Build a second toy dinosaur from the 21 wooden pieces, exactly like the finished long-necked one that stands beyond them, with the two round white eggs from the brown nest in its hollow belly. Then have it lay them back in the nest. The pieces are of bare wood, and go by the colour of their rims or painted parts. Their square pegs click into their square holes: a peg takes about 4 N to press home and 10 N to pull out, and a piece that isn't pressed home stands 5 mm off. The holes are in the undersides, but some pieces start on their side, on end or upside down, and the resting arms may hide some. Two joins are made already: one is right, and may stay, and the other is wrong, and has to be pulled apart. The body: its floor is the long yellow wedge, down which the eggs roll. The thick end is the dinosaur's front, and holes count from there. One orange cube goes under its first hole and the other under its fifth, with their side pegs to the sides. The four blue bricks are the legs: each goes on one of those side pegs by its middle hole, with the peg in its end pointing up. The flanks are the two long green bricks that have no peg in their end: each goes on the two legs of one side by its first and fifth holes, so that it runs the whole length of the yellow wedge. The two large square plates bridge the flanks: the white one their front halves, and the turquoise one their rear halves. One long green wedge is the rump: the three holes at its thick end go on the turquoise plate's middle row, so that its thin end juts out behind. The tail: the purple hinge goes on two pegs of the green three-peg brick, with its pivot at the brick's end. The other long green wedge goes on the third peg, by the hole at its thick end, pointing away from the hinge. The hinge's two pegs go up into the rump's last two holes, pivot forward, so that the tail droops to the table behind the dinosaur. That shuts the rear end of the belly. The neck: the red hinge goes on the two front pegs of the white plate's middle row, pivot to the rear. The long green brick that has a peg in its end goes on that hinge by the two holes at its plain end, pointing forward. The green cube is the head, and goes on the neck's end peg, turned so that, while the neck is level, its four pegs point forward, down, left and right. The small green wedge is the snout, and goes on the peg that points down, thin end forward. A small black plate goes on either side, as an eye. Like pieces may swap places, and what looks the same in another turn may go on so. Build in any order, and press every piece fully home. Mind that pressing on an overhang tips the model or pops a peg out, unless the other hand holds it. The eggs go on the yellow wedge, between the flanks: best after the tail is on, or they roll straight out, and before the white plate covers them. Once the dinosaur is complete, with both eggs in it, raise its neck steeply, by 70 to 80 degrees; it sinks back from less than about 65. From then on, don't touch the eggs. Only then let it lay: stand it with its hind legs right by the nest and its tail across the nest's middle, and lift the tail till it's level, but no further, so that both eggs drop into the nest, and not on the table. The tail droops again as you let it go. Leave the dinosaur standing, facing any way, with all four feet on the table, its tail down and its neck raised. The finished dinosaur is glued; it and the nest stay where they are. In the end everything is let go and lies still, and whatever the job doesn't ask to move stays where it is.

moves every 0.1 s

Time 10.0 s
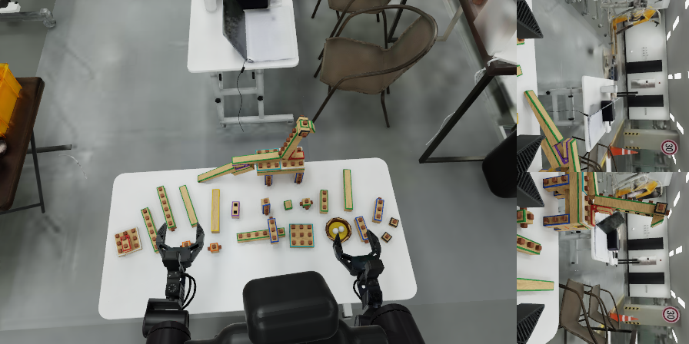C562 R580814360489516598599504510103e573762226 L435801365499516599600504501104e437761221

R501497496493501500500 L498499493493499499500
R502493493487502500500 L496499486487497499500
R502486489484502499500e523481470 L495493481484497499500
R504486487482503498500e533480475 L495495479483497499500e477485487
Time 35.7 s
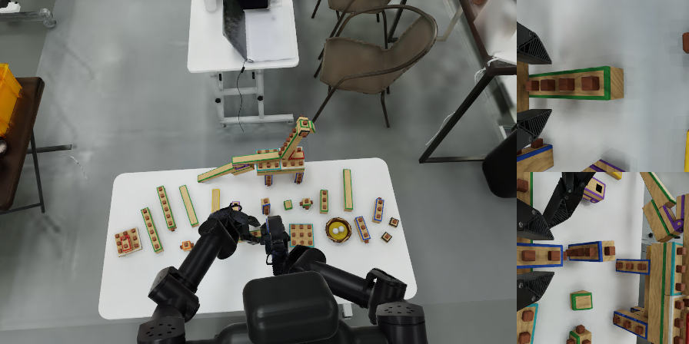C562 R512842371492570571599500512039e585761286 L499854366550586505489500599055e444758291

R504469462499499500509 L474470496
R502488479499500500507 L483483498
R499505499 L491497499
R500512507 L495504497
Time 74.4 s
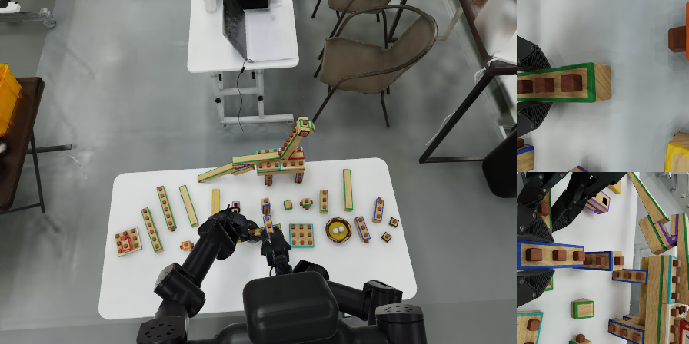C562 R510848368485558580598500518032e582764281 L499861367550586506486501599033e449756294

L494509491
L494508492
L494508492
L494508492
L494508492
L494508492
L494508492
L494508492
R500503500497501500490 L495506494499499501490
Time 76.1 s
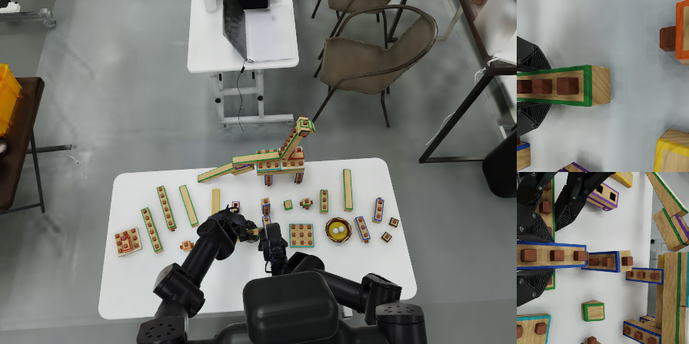C562 R509850368489569571599501515031e581763285 L497861367549587507485501599032e449756294

R506510494496501498490 L505498500
R507509493497501498490 L506498499
R506509493 L506498499
R506510493 L505498499
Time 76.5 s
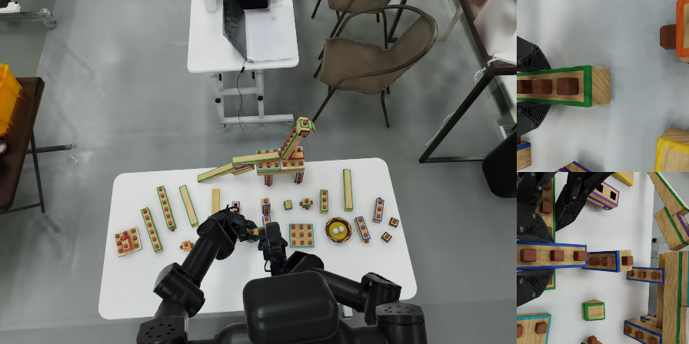C562 R509850369489570571599501514031e581762285 L497861368549587507485500599032e449756294

R506510493 L505498499
R506510493 L505498499
R506510493 L505498499
R506511492 L503499499
R506511491497500499490 L500500500
R507511492497500499514 L501500500500500500517
R507511492497500499508 L501500500500500500517
R507511491497500499507 L501500500500500500515
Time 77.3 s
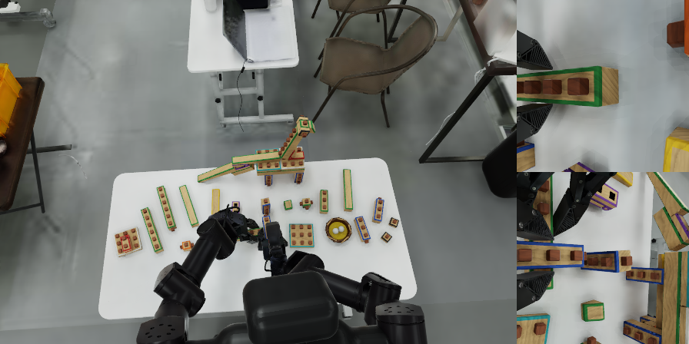C562 R509849369489570571599501514038e581762285 L499861368550586507486500599044e449756295

R507511490497500498500 L497502500500499501506
R507512490497500498500 L496501500
R506512490497500498500 L497501500
R506512490497500499500 L495502500
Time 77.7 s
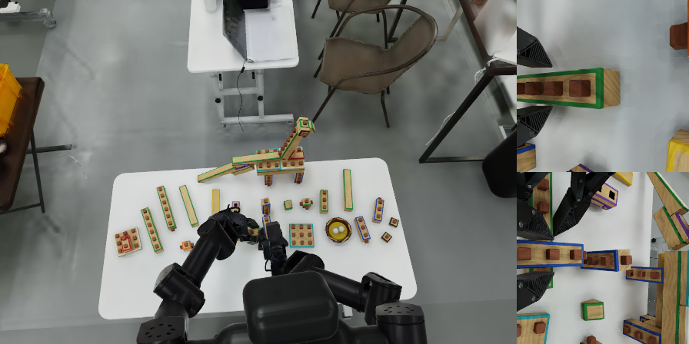C562 R509849369489570571599501514038e582762285 L499861367550586507486500599047e448756294

R506512490497500499500 L495502501
R508500478497500498514 L488490500500499501511
R510488465497500498514 L481478499500499501511
R508495464496499499510 L481478500501499501508
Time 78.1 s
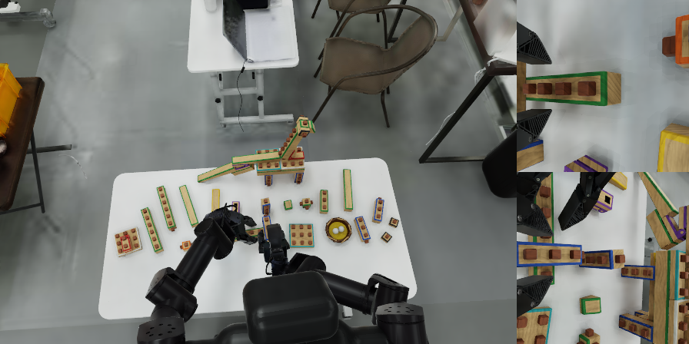C562 R510843365489569572599501514049e586762283 L496855367550586507486501599056e443758291

R507508471495499498500 L486486500
R508512477496500497500 L490491500
R507511479496499498500 L491493501
R507512480496499498500 L491494501
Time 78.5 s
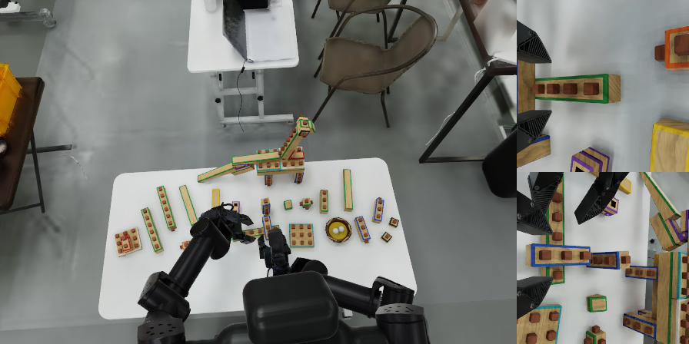C562 R510842360489570571599501514050e589762282 L494851366550586507486500599057e439758288

R507512482496499498500 L491494501
R506512481496499498500 L491495501
R507512481496500498500 L492495501
R507512482496500498500 L493496501
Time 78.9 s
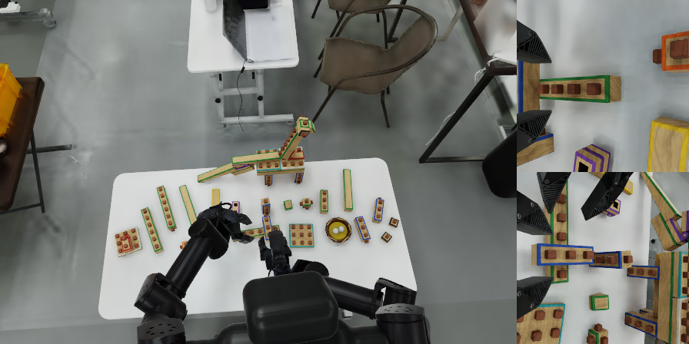C562 R511841358489570571599501514050e590762281 L492848366550586507486500599057e437758287

R506513485496499498500 L494498502
R507513487497499498500 L494501501
R506513487497499498500 L494501501
R505513487497500498500 L495501501
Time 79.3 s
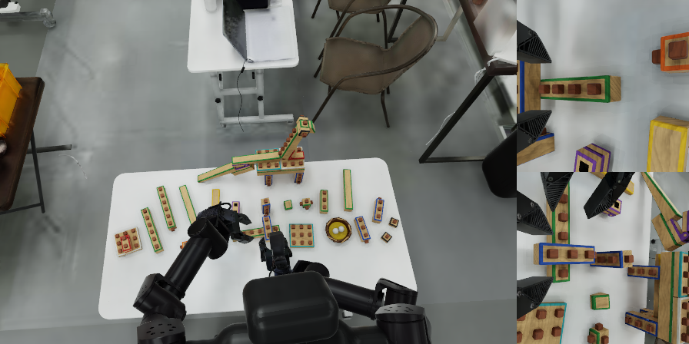C562 R511841358489570571599501515050e591761280 L492847366550586507486500599057e436758287

R505513487496500498500 L495501502
R505513488496500498500 L495502502
R505513488496499498500 L495501502
R505512489497499498500 L496501502
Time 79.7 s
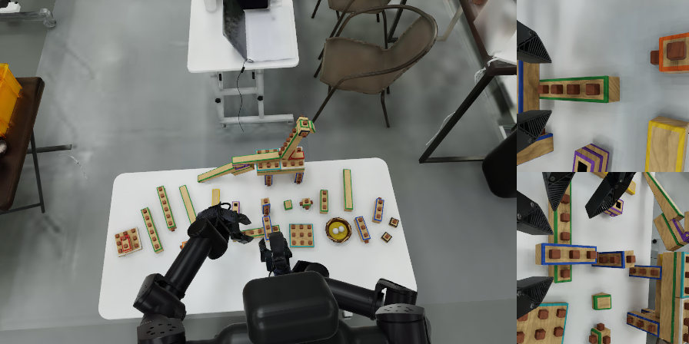C562 R511841357489570570599501515050e591762280 L492848366550586507486500599057e436758287

R505512489497500498500 L496500502
R505512489497500498500 L496500502
R505512489497500498500 L496501502
R506512489497500498500 L495501502
R506512489497499498500 L495501502
R506512489497499498500 L496501502
R505512489497500498500 L496501502
R505512489497500498500 L496501502
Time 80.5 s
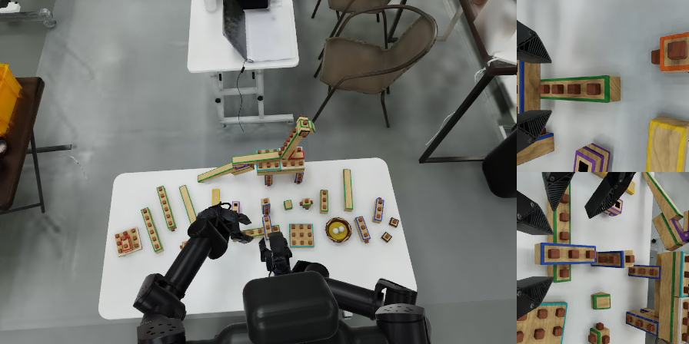C562 R511841357489570571599501514051e591762280 L492848366550586507486500599057e436758287

R505512489496500499500 L496501502
R506513488496499498500 L496501502
R506512489497499498500 L497501502
R506512490497500498500 L497500501
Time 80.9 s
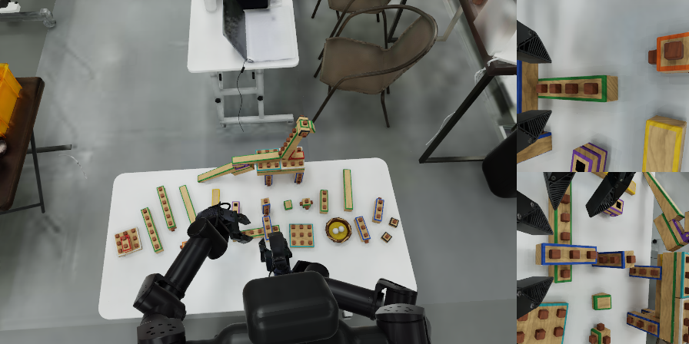C562 R511841357489570570599501515051e591762280 L491848366549587507485500599057e436758287

R505512490497500498500
R505512489497500498500
R505511489497500498500
R506512489497500498500
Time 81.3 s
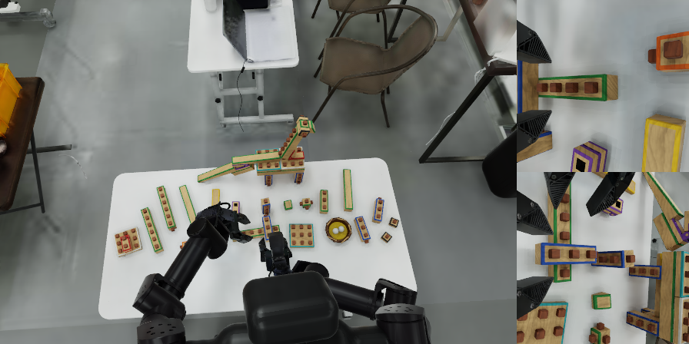C562 R511841357490570571599500514051e591762280 L491848366549587507485500599057e436758287

R505512489497499499500
R505512489497499499500
R506512489497500498500
R505512488497500498500
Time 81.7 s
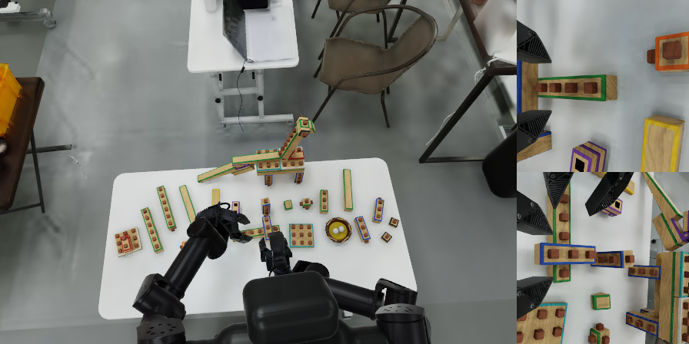C562 R511841358489570571599501514051e591762280 L491848366549587507485500599057e436758286

R505512488496500498500
R505513488496499498500
R505512489497499498500
R505511490497500498500
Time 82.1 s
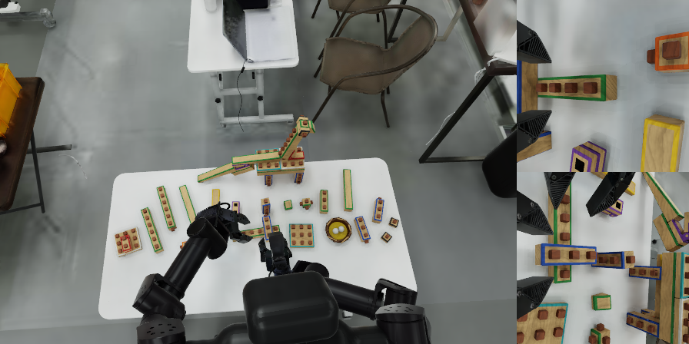C562 R511841357489570570599501515051e591762280 L491848366549587507485500599057e436758286

R506512489497500498500
R505512489497500498500
R505512489497500498500
R505512489497499498500 L505511502
R506512489497499498500 L509519502500500499500
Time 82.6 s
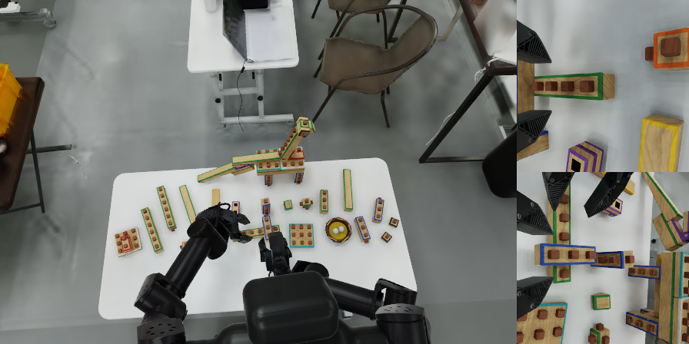C562 R511841357489570571599501514051e591762280 L491851367549587508485500599057e438758287

R506513489496500498500 L512520501
R505512489497500499500 L510515502
R505512489497500499500 L508510502
R506512489497499498500 L507508502
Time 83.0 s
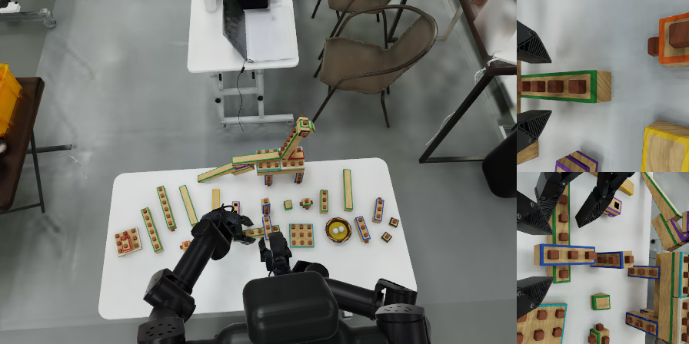C562 R511841357489570571599501514051e591762280 L494857367550586507485500599057e443758291

R506513488496499498500 L507507501
R506513489496500498500 L507506501
R505512489497500498500 L507505501
R506512490497500498500 L506505501
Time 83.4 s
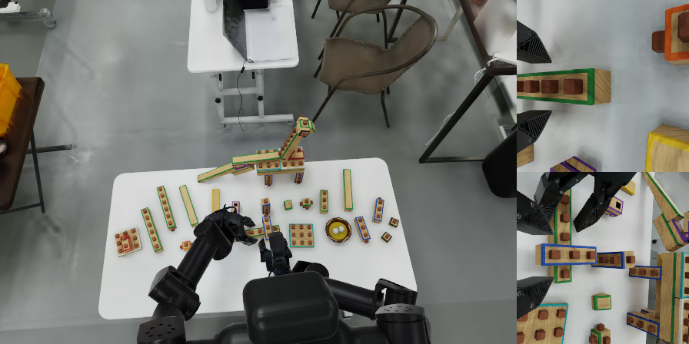C562 R511841357489570570599501514051e591762280 L496859367550586507485500599057e446757292

R506512490497500498500 L506505501
R506512489497500498500 L505504501
R505512489497500498500 L504501501499500500460
R505512489497499498500 L503499501499500500460
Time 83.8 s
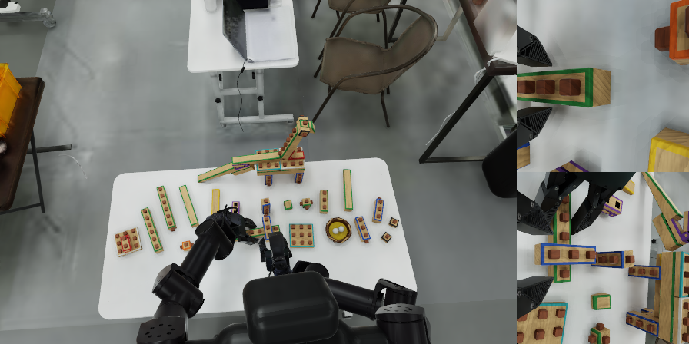C562 R511841357489570571599501514051e591762280 L497861368550587507485501599040e448756294

R505512489496499498500 L502498501500500499460
R506512489496500498500 L502499501500500499470
R506511490497500498500 L501499501500500500470
R506511490497500498500 L501499501500500500470
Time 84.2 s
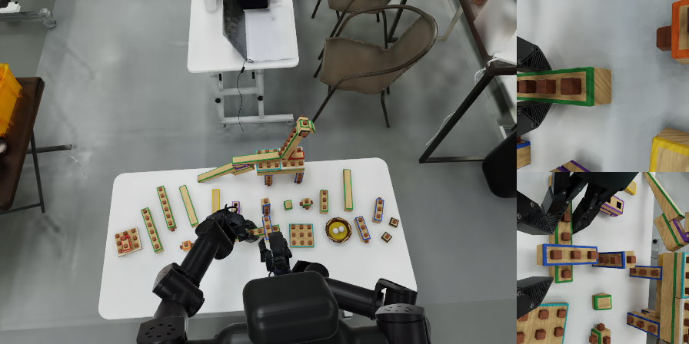C562 R511841357489570570599501515051e591762280 L497861368550586507484501599031e449756294

R506512490497500499500
R506512490497500499500
R506512489497500498500 L502499500
R507513489497500498500 L502499500
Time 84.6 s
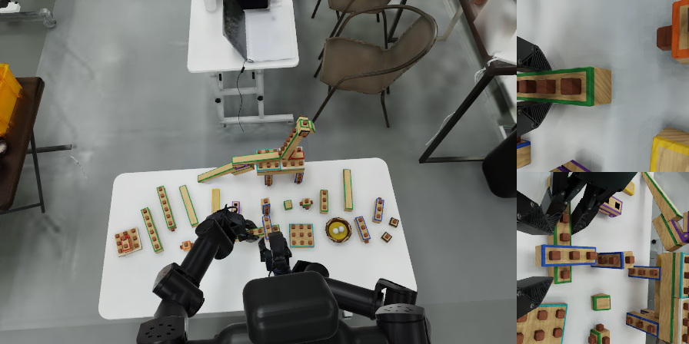C562 R511841357489570571599501514051e591762280 L497861368550586507484501599031e449756294

R506513489497500498500
R506513488497499498500
R506512488497499498500
R506512488496500498500
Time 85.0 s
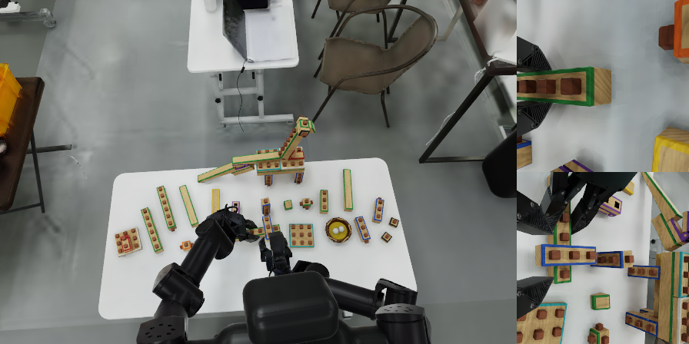C562 R511841357489570571599501514051e591762280 L497861368550586507485501599031e449756294

R505513488496500498500
R505513489497500498500
R505512489497499498500
R505512489497499498500
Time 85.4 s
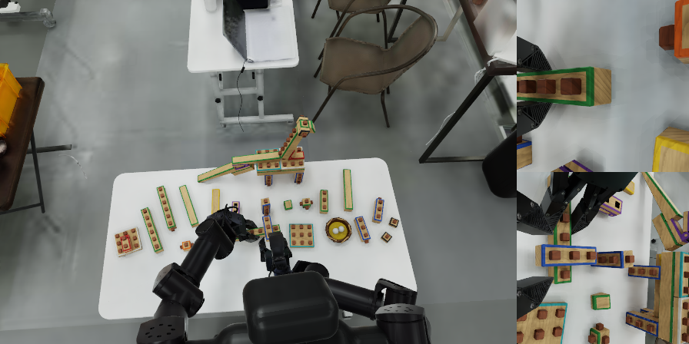C562 R511841357489570571599501514051e591762280 L497861368550586507485501599031e449756294

R505512488496500498500
R506512489496500498500
R505512489497499498500
R505511490497499499500
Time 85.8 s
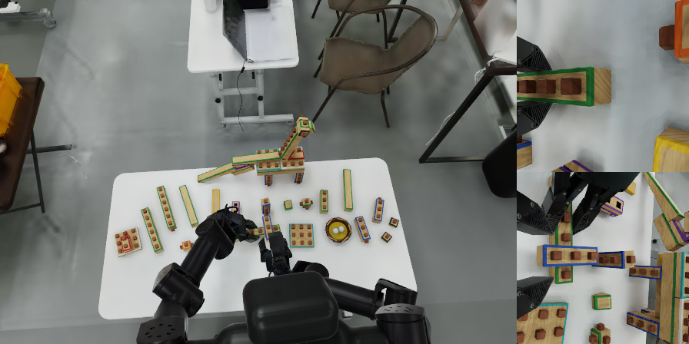C562 R511841357489570570599501515051e591762280 L497861368550586507485501599031e449756294

R505512490497500499500
R506512489497500498500
R506512489497500498500
R506512489497500498500
R505512489497500498500
R505512489496500498500
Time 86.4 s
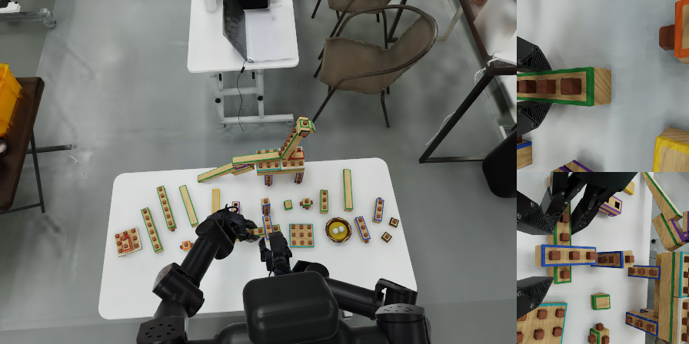C562 R511841357489570571599501514051e591762280 L497861368550586507485501599031e449756294

R505513488496500498500
R506512489497499498500
R505511490497499498500
R506512489497500498500
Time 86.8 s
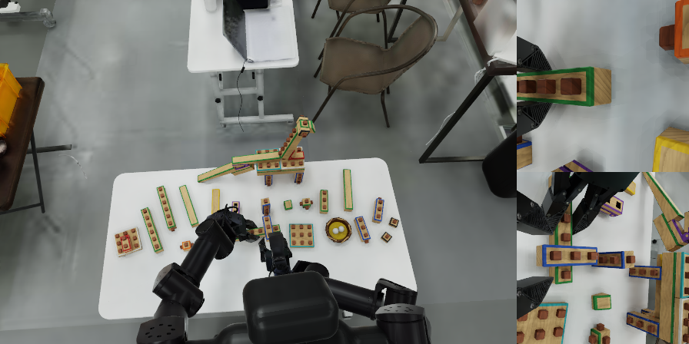C562 R511841357489570571599501514051e591762281 L497861368550586507485501599031e449756294

R505512489497500498500
R505512489497500498500
R505512489497500498500
R506512489497500498500
R506512489497499499500
R504520495496499498500
R503526500495499497500
R502525503496499497500
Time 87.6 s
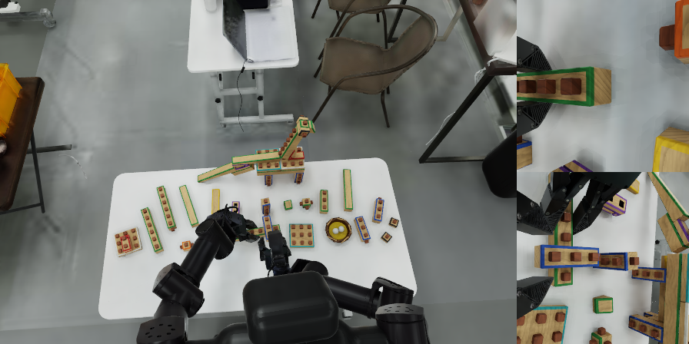C562 R510845360489571570599500516051e588762282 L497861368550586507485501599031e449756294

R503520503496499498500
R504518499496500498500
R505517498497500498500
R504517495497500499500
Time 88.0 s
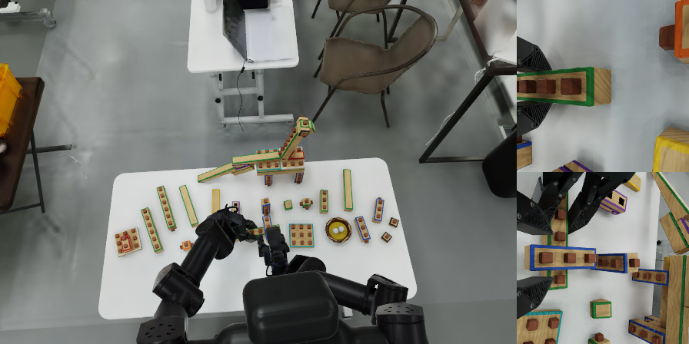C562 R509848363489572569599500516051e585762284 L497861368550586507485501599031e449756294

R505516495497500498500
R505516496497500498500
R505516496497500499500
R506516495497500499500
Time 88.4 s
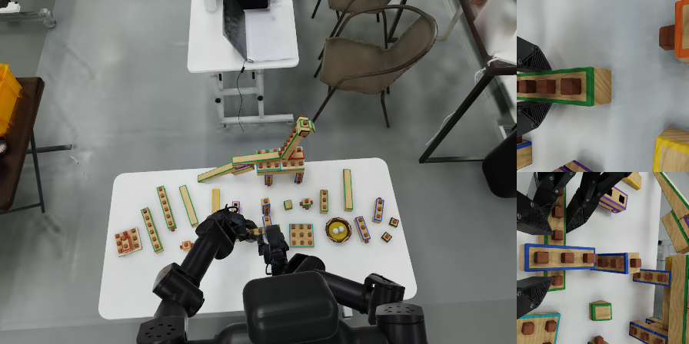C562 R509850365489572569599500516051e583762284 L497861368550586507485501599031e449756294

R505514493497500498460
R505511492497500498460
R505510491497500498460
R505511490497500499470
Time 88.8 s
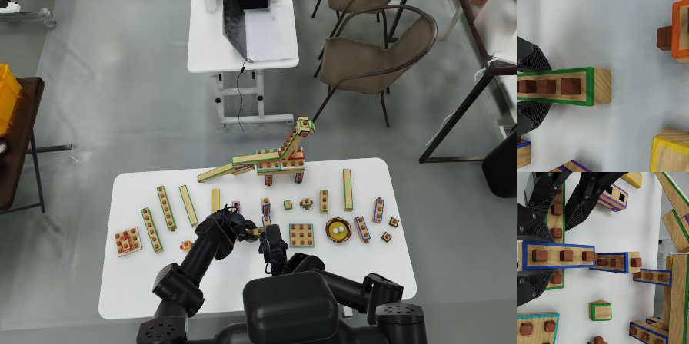C562 R509850365489572569599500516031e582762285 L497861368550586507484501599031e448756294

R505511490497500499470
R505511490497500499470
R505511490
R505511490
R505511490
R505510491
R505509491
R505509491
R504509491
R504509492
R504508493 L498504497
R503507494498501498490 L496507493499500501490
R503507494 L495507493
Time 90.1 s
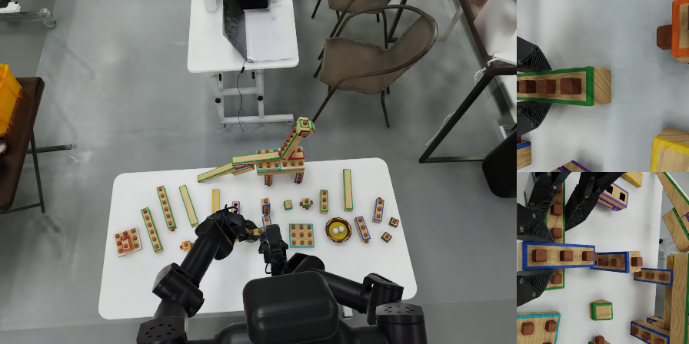C562 R509851365490572569599500515031e582762284 L497861368550586507485501599031e448756294

R502504496499501499490 L495508492
R501501498499502499490 L494509491498499502490
R501500498 L494509490498499502490
R500498500 L494509491
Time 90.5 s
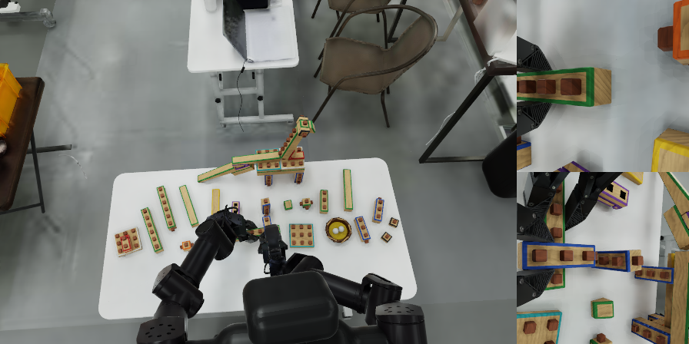C562 R509851365492572568599499514031e582763284 L497861367550586507485501599031e448756294

R499495501501500500490 L494509491
R499495502 L493509492
R499494502 L493509492
R498493503501498501490 L493509492498499502490
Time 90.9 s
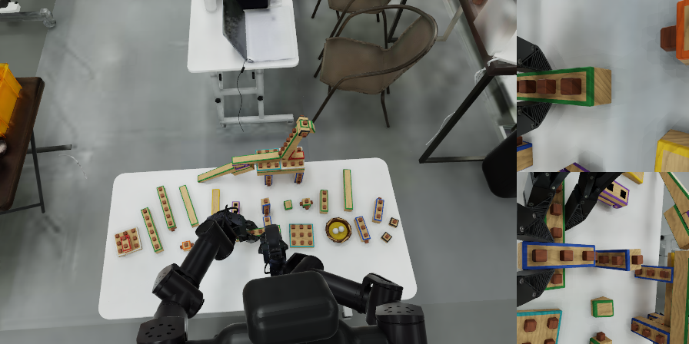C562 R510850365492573568599498514031e582762284 L498861367550586507485501599031e448756294

R497492503501500501490 L492509492498499502490
R496492503501503501490 L491510492498499502490
R495492503 L491510492498499502490
R495493503501500501490 L490510492497499503490
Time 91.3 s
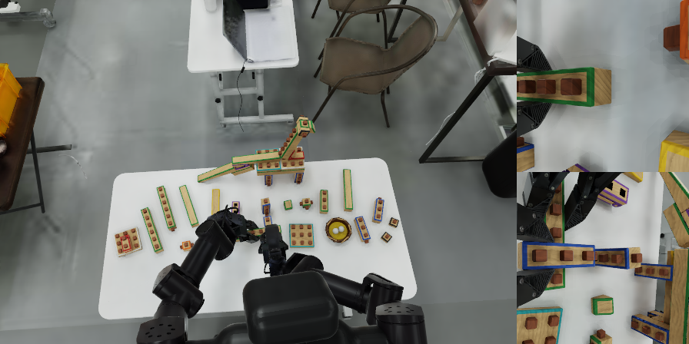C562 R510850365493573568599498513031e582762284 L498861367551586507486501599032e448756294

R496493504 L490510492498499503490
R496493504 L490510493498499503490
R495493504 L490510493498499503490
R495493504 L489510493498499503490
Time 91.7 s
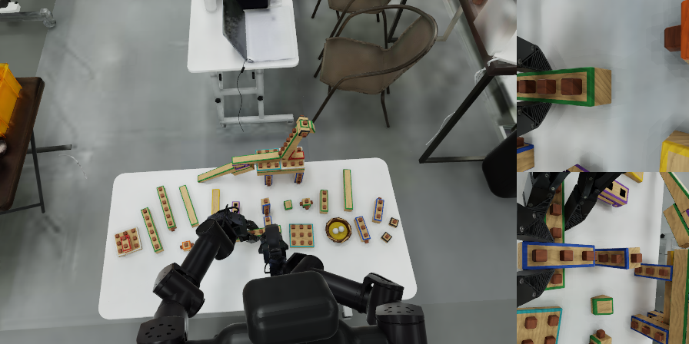C562 R510850365493573568599498513031e582762284 L498861367551586506486501599031e449756294

R495493504 L489510493498499502490
R495493504 L490510493498499502490
R495494504 L489510493498498503490
R496494504 L489510493498498503490
